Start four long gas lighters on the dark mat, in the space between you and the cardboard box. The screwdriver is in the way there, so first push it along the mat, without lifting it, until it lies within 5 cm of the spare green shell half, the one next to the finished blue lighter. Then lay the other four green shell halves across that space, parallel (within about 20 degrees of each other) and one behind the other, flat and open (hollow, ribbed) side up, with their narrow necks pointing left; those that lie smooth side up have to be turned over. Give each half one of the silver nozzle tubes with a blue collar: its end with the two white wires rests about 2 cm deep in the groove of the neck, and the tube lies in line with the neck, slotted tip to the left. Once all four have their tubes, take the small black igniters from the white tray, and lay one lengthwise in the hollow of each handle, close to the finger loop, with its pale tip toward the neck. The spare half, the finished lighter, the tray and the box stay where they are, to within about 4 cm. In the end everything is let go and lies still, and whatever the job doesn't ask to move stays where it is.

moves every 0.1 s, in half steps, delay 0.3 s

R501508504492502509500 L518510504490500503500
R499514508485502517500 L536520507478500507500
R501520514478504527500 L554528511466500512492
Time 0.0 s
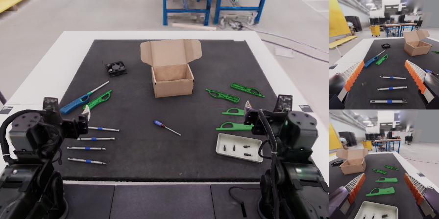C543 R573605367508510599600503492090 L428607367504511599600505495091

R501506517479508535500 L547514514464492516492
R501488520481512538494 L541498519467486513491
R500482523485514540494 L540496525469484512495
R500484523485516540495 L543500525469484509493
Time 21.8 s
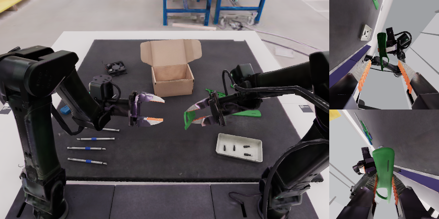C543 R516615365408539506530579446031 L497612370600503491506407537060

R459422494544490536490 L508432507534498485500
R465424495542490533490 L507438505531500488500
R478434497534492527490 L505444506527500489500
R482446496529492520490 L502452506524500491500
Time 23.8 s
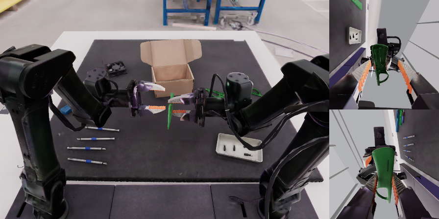C543 R503603363400505508503597475031 L498603371600497492499402522060

hold
hold
hold
L508502501
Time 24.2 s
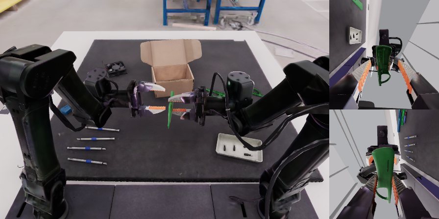C543 R503601363400505508503597477031 L498603371600497492499402522060

L518504501
L527504502
L531502504
L526500507
L522500508
L515500506
L515500506506498501500
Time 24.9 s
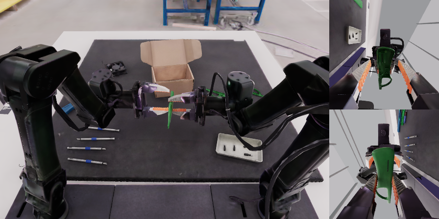C543 R503601363400504508503597477031 L502603370600497491499403523060

L517500505
L519500505
L514500504
L508500504
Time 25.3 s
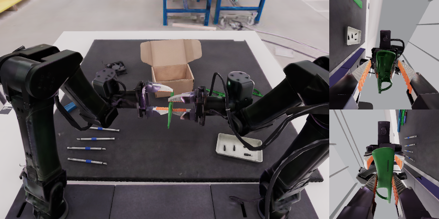C543 R503601363400504508503597477031 L504603371600497492499403524060

L505500503503500500460
L504498502503502500460
L504498502504502499460
L504498502503502500466
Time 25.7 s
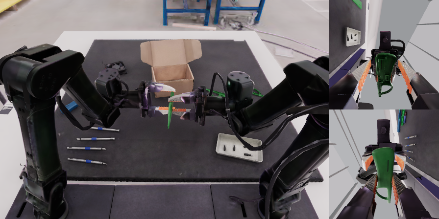C543 R503601363400505508503597477031 L506604371600497492499403523041

L503500500503502500466
L503500500503500500466
hold
hold
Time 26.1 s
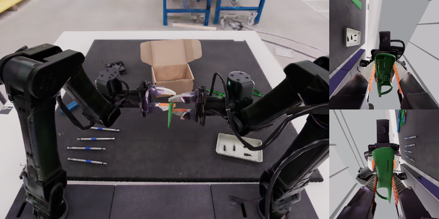C543 R503601363400505509503597477031 L506604372600497492499403522035

hold
hold
R499500498500498500524
R499500498500498500524
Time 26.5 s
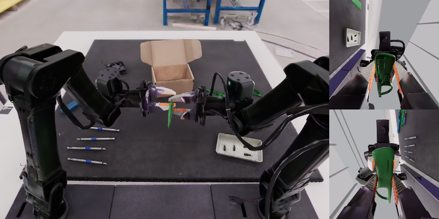C543 R503602363401505509503597477031 L506604372600497492499402522035

R499500498500498500521
L497498502
L495496504
L494496502
R519500498 L481502502501500502490
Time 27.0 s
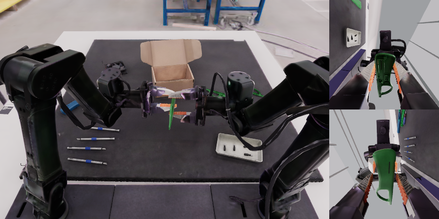C543 R503602363401505509503597477053 L507604371600498491500402521035

R540500496 L469508499504500505490
R562506502488500489500 L473520491517500515490
R577514508478502479500 L484528480529504523490
R577524513466500470500 L499528463538508529490
R572536517457500465500 L504534463540510532490
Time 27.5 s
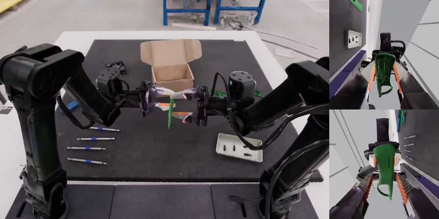C543 R507602364401506509504597475053 L505606374600500495501402520035

R572558514446502461500 L514540466543510535490
R578568512441506458500 L516540469544510536490
R584572513438508454500 L515536470544512536490
R587574513439512452500 L513532472544514536490
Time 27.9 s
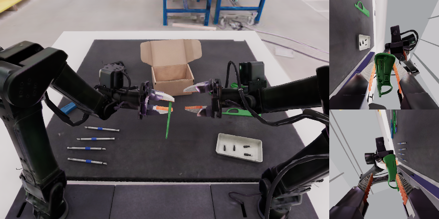C543 R517601369403519511515593468053 L505610370599516493516401501035

R581570505440512453500 L513530474546516535490
R574566497444512455500 L512526473544518534490
R572562504447516455500 L512524473544520534490
R574558513450518456500 L511520476543520532490
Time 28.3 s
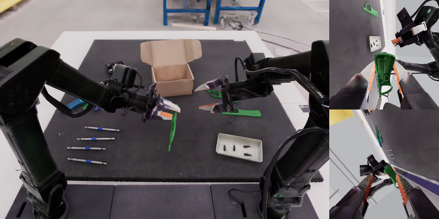C543 R528609377409541511529579446053 L509617367593535493533408480035

R576556519452522456500 L513516477543522532490
R577558520451526457500 L511518479542524533490
R580558521451530457500 L512518480539524533490
R580556521451534457500 L511524479537526534490
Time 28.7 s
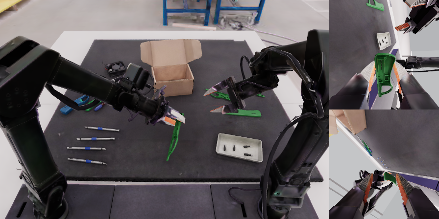C543 R538615381420560509539561431053 L512622364585553493545421459035

R583556521454536458500 L509530480533526535490
R583554521455538456500 L508538478531528536490
R586556521457540455500 L507544479528528539490
R586556521458542454500 L507546479527530540490
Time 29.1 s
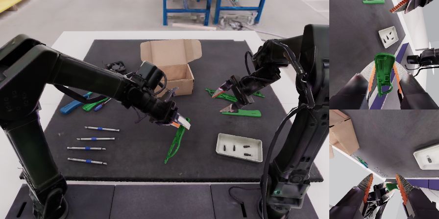C543 R547621387435575508539542418053 L516624361575566495550440438035

R587556520461544454500 L507542479525532539490
R590556520462544456500 L505542481525532539490
R592556519465546456500 L502544480524534540490
R593556521467548455500 L502544480522534541490
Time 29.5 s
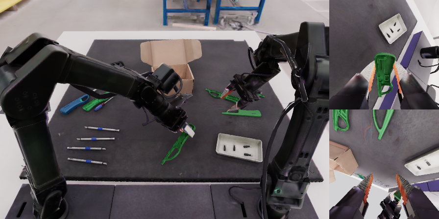C543 R557627394452587507531525408053 L519629359561579497548460422035

R592556519470548452500 L501544482518534542490
R591556522473548453500 L498544481517536540490
R589562522477550452500 L494546482515536542490
R584566523480548452500 L491546482514536543490
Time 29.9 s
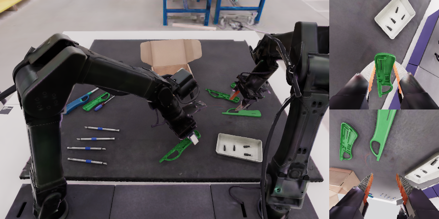C543 R567634400470595505516511402053 L522634357545589499539479410035

R567552513485538461500 L488536484506526533490
R554552513488530469500 L485536484506528533490
R543550512491522476500 L483536485505528535490
R536546510492518481500 L487532487504524530490
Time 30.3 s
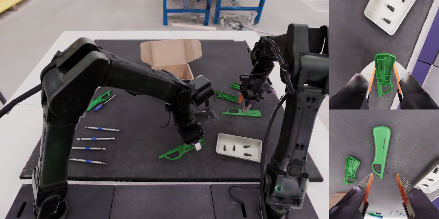C543 R576641404489599502498501400053 L525640355530595501525493403035

R528536503493512485500 L486536483502526534490
R523524500494510487500 L482536484500528536490
R520518499494508489500 L483532485499524531490
R519518495494506489500 L478532482498520527490
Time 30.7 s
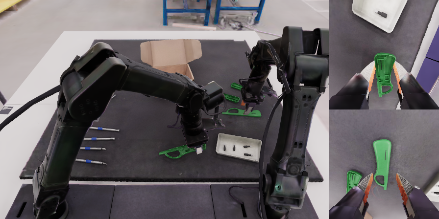C543 R579646405495600501491500400053 L526643355519598502514499401035

R518518494493506491500 L475528481497516525490
R518518494493506491500 L480526485496512521490
R515516493492504493500 L484524487496510518490
R511512494493504495500 L482524484494506515490
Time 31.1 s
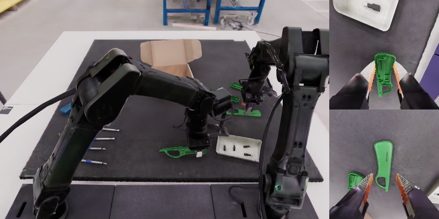C543 R580646406497600502490501401053 L527647355509600503503503400035

R508502497 L485524484494504512490
R503498498 L485524484493502511490
R501498494 L486520486495500509490
R499500493 L488516484495500509490
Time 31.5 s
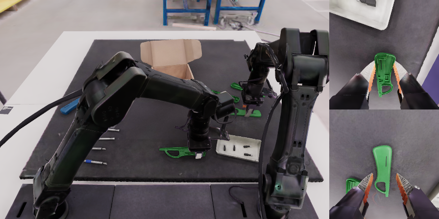C543 R582648406500600499488499401053 L527649355506600503499503400035

R498502491 L489514486496500508490
R498502491 L489514486495500507490
R498500494 L489514486495500507490
R499500496 L487514487495500507490
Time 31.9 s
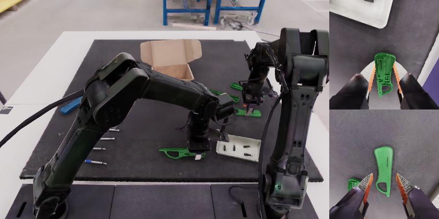C543 R582648406501600499487499401053 L526650355505600503499503400035

L487512487495500507490
L488510489495500507490
L490506490497500505490
L491504492
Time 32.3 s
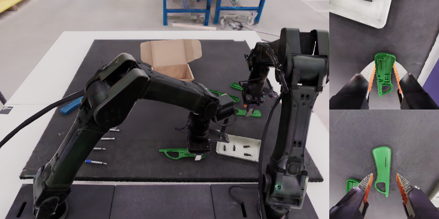C543 R582648405500600498487498401053 L526651354504600503498503400035

L496502495
L496500498
L496500498
hold
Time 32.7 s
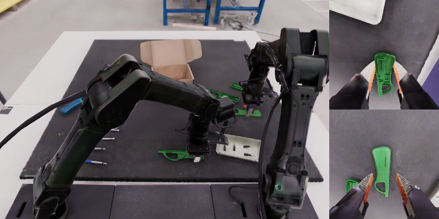C543 R582648405500600498487498401053 L525652354502600502498502400035

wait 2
R500510500 L497500500500498500522
R500522500501502502500 L497500500498500501522
R500526503 L497500500500498500520
R500530503
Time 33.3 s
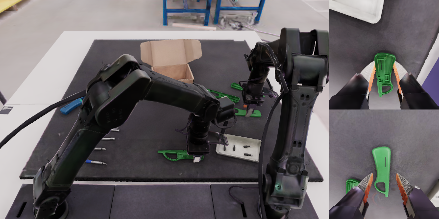C543 R582648405500600498487498401053 L525652353502600502498502400036

R498528504
R498526507 L504498502
R498520507 L505478503
R498518507 L507458505
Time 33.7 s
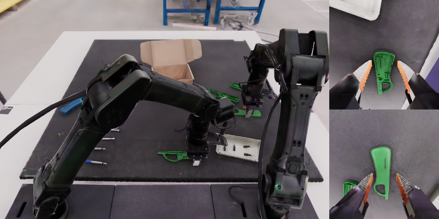C543 R582650405500600497487497401053 L524652353501600501498501400056

R499514506 L501432504501496494500
R498512504 L501406507500492487500
R497512502 L481396508501486476500
R497512502 L468390508501480466500
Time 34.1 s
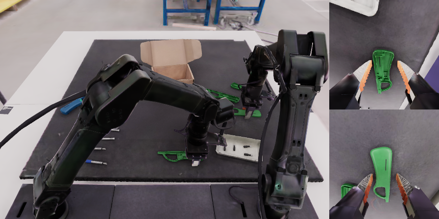C543 R582652405500600497487497401053 L523651353499600500498500400056

R497510502 L446408509497474461500
R500508503 L450430514496472457500
R498508501 L454450513497474454500
R499508498 L460454511497476451500
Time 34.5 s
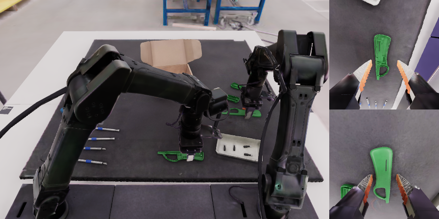C543 R582652405500600498487498401053 L515640352504600500506500400056

R499508498 L466452515499476450500
R499508498 L468448518499478447500
R499508498 L468448520499478447500
R499508498 L471450518499480450500
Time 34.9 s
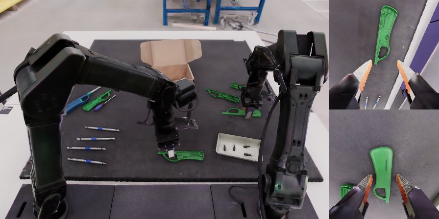C543 R582652405500600498487498401053 L499637351516599497521494402056

R499508498 L490454516501488459500
R499508498 L498458514500492462500
R499508498 L500460513501496463500
R499508498 L493464511501494466500
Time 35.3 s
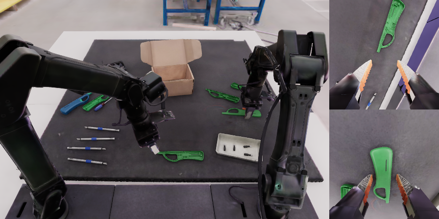C543 R582652405500600498487498401053 L489634352531595497534486407056

R499508498 L497460512505498468500
R499508498 L504462512508500471500
R499508498 L507464512507502474500
R499508498 L507466512507502474500
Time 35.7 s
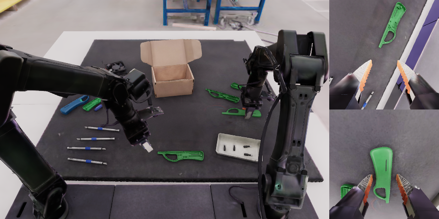C543 R582652405500600498487498401053 L484633352539592496539479410056

R499508498 L506466513509502475500
R499508498 L504466512509502475500
R499508498 L507466512510504477500
R497508500 L512468511509504480500
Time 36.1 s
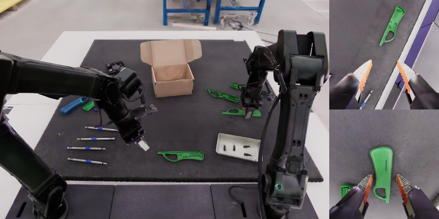C543 R582652405500600498487498401053 L481632353543590496541476412056

R497508500 L516470510511506481500
R499508498 L517472509509506483500
R500508500 L517472509509506483500
R500508500 L517472512510506484500
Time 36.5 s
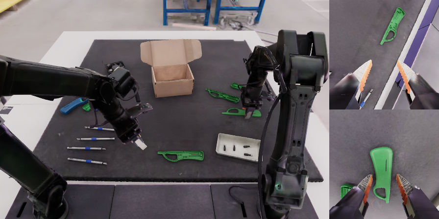C543 R582652405500600498487498401053 L480631353546589496541475412056

R499508498 L517472512510506484500
R499508498 L514476512510504487500
R499508498 L513482510507504489500
R499508498 L508492507505502493500
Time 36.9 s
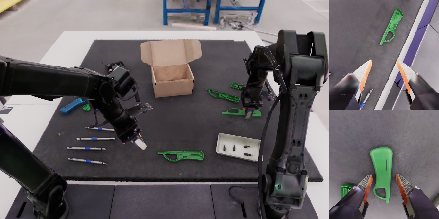C543 R582652405500600498487498401053 L481630353548587496539474412056

R499508498 L504496505
R499508498
R499508498
R499508498
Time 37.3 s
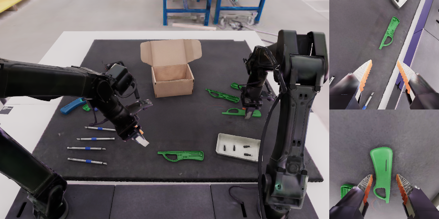C543 R582652405500600498487498401053 L482628354553585498537475410056

R499508498
R499506498500500500460 L504492505492494493500
R499504498500500500460 L509484508486488486500
R497502492497500500466 L518472514477482477500
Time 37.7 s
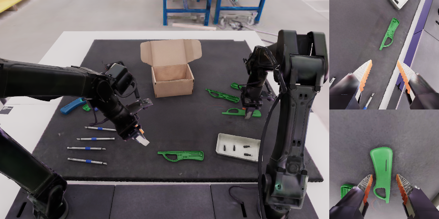C543 R582652405500600498487498401054 L483627354553585498537475410056

R498502491496500501470 L528464516471478470500
R498502491496502501470 L535456521465478466500
R500502490496502501470 L538454526461478464500
R498482491 L541454526459478464500
